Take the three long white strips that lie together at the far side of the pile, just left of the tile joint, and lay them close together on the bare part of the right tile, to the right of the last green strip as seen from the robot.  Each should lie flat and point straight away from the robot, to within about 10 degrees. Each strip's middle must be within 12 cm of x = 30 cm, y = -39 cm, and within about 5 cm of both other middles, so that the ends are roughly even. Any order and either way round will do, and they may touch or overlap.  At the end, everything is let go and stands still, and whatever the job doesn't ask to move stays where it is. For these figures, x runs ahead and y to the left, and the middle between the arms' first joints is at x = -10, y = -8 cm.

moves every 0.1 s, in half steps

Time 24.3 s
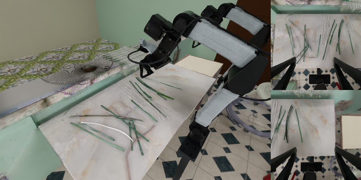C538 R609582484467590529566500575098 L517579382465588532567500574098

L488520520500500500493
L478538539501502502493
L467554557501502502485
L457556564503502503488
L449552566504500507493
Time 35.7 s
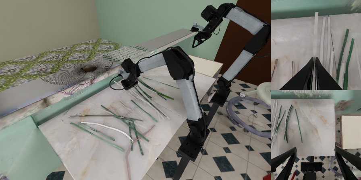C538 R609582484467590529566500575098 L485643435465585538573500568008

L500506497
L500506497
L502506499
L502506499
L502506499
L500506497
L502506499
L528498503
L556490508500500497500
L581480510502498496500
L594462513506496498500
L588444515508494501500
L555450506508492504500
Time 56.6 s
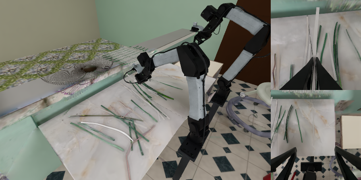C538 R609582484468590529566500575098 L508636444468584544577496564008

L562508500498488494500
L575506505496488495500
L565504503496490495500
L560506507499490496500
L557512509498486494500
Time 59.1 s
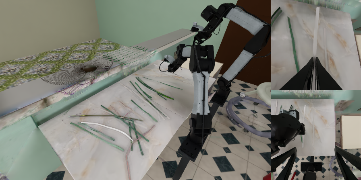C538 R609582484468590529566500575098 L570635486473581552568478570008

L542564535494486499500
L534562521493488501500
L526574512488490502500
L512580505487490503500
L505582506488490505500
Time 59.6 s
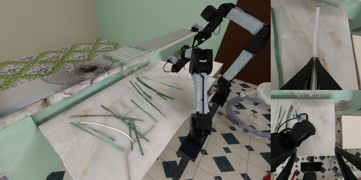C538 R609582484468590529566500575098 L579640494474581553566475571008

L500582500487492506500
L502576496488494507500
L499562496490494506500
L496556495492494506500
L492554494492494506500
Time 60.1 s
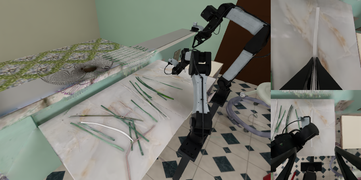C538 R609582484468590529566500575098 L581646495473582551565477572008

L489558493492494506500
L491564495492494506500
L492568494491496505500
L492564494491496505500
L491556492492496506500
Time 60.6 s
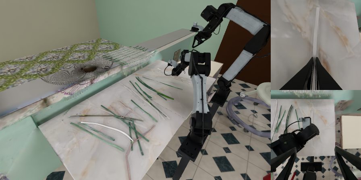C538 R609582484468590529566500575098 L581649495472582550565477573008

L491550492494496505500
L491546492494496505500
L491548489492496506500
L491550486491496505500
L491550486491496505500
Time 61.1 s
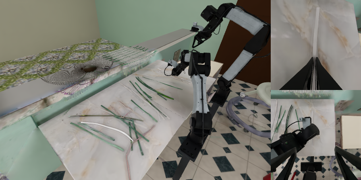C538 R609582484468590529566500575098 L581649496472581551565477573008

L491548486491496505500
L491538486491496505500
L495522491494498502500
L497502497
L499494498
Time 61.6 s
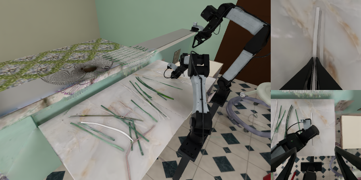C538 R609582484468590529566500575098 L580655494470583547564481574008

L499496498
L500496497
L500496497
L499496498
L499496498
L499496498
L499496498
L499496498
L500496497
L500496497
L500496497
L499496498
L499496498
L500496497
L502496499
L499496498
L500496500
L500496500
L501496502
L501496502502500499515
L501496502502500499515
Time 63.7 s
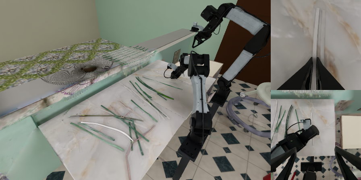C538 R609582484468590529566500575098 L580655494470583547564481575017

L501498502502500499510
hold
hold
hold
L497470500
L491440495
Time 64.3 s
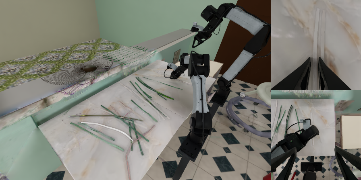C538 R609582484468590529566500575098 L580655493470584546564482575022

L463410481
L440382475506502501500
L417394470508502501500
L408422470507502502500
L415460470
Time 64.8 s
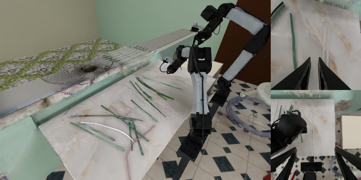C538 R609582484468590529566500575098 L567638485469583545562482577022

L449488485503508500500
L454490489504508499500
L447478492508508501500
L433464488511508501500
L446458498513508503500
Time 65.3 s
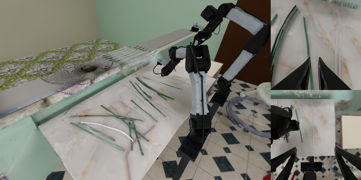C538 R609582484468590529566500575098 L555639478470586542562484577022

L436458499514506501500
L438466497513508503500
L430474488510508502500
L448476497510510502500
L438474497508510504500
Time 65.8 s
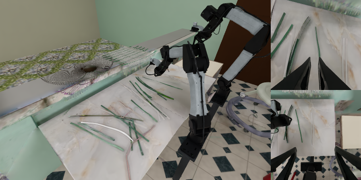C538 R609582484468590529566500575098 L541636472470585542561483578022

L435474497508512506500
L425476492505514506500
L441478495505514506500
L438478494505516509500
L436480496503518510500
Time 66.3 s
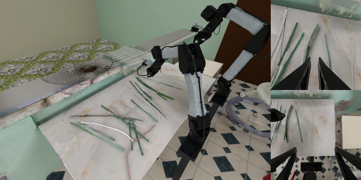C538 R609582484468590529566500575098 L527635467470586541563486576022

L425482492502520512500
L443482501503518510500
L433482498503518510500
L429484499501518510500
L418488498501520510500
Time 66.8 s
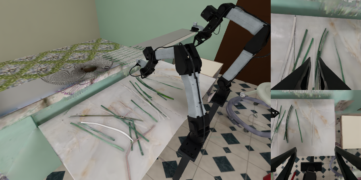C538 R609582484468590529566500575098 L515634462470586541569490572022

L434490505501518510500
L432510500496518508500
L432528497491520508500
L422534494489522509500
L440530500491520508500
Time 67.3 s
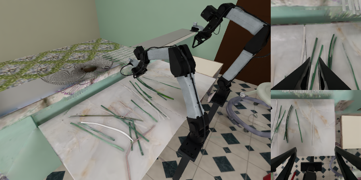C538 R609582484468590529566500575098 L502633459468586541573495568022

L441536498495516507500
L449540501497516505500
L451544504499514506500
L454542510501512504500
L456532513504510505500
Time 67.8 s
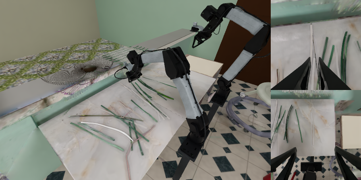C538 R609582484468590529566500575098 L493639454469588537576500565022

L463528518505510506500
L470524523508508506500
L475524523508508506500
L477528522507506505500
L479534518505506503500
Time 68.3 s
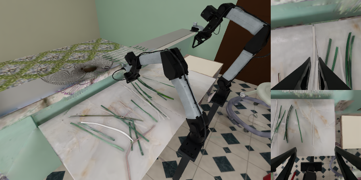C538 R609582484468590529566500575098 L489641454468587538577500564022

L479540515504506502500
L482540513504506502500
L485534513504504502500
L487530513504504502500
L490528516504506502500
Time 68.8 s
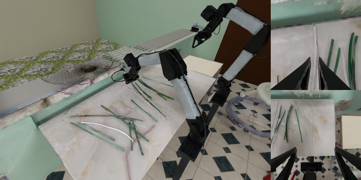C538 R609582484468590529566500575098 L488643453468586539577500564022

L492528515503506500500
L490530513
L492530512
L492524512
L492510509
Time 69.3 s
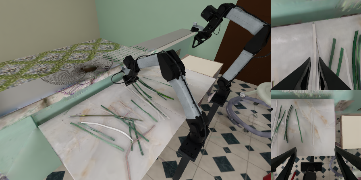C538 R609582484468590529566500575098 L487647454470587539578500562022

L495496509
L495488507
L497488505
L497490503
L498492501
L498492501
L498492501
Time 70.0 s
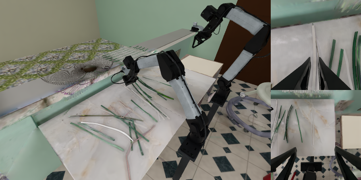C538 R609582484468590529566500575098 L487647455469586540579500561022

L498492501
L500496500
hold
L502502496
hold
L503500497
hold
L502502496
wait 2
L505518493
L509534489500498500500
L508546491
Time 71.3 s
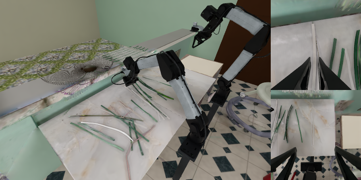C538 R609582484468590529566500575098 L488650454470587539579499561022

L503542497
L492522509505498506500
L491522511505498506500
L494528508
L498536504
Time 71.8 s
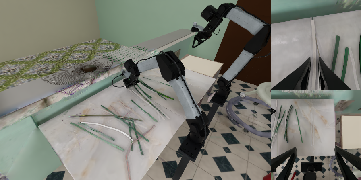C538 R609582484468590529566500575098 L487653454469586541579500561022

L500540503
L503546500
L503544497
L503542497
L502534499499498498495
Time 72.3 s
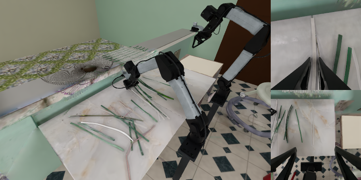C538 R609582484468590529566500575098 L487655454468585541579500561021

L501530502499498498495
L503530500499498498494
L502530499
L502530499
L504530499
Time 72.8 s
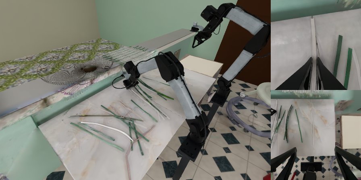C538 R609582484468590529566500575098 L487655455468585542579500561015

L503528497
L505524496
L505524493496498498495
L506522492495500497495
L508522491495500497500
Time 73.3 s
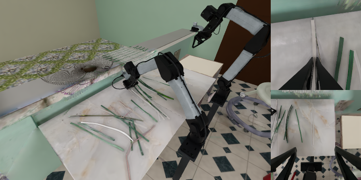C538 R609582484468590529566500575098 L486656455466584543578500562009

L509522489493500495500
L509522489493500495500
L509522489493500495500
L507504489493500495495
L508486488493500495495
L510466487495500494495
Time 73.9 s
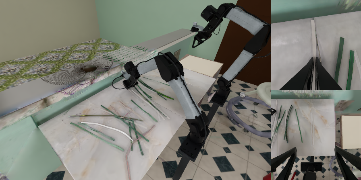C538 R609582484468590529566500575098 L486656455466584543578500562008

L514446486495500494495
L517424480496500495495
L524406475497500497505
L519408479
L512416490
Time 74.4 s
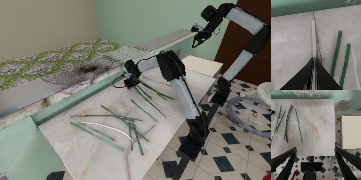C538 R609582484468590529566500575098 L489654451470588537578500563008

L501424502507502505500
L495426507509502508500
L494424508509502508500
L495424509509502508500
L493428511511502509500
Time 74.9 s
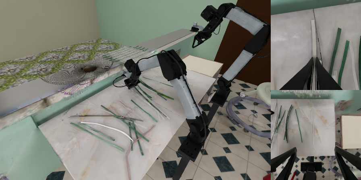C538 R609582484468590529566500575098 L490651450471589536578500563008

L489434515511502509500
L489454515509502508500
L492478512507500505500
L498500504
L498506501
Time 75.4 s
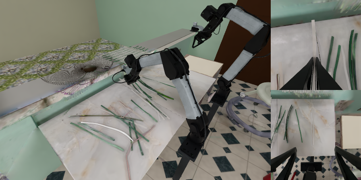C538 R609582484468590529566500575098 L489643451468586540578500563008

L498506501
L498506501
L500508500
L500508500
L502510499
L503510497
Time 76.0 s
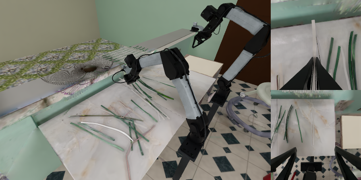C538 R609582484468590529566500575098 L489643452467585541578500563008

L502510496
L502508496
L502504499
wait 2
L528494503
L556486508500498497500
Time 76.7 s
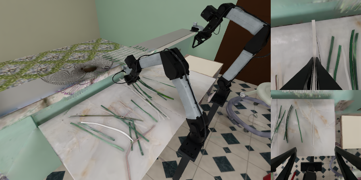C538 R609582484468590529566500575098 L489644451468586540578500563008

L580474511502496496500
L589452522507494499500
L587440523508492501500
L556450513507490502500
L550462513506488501500
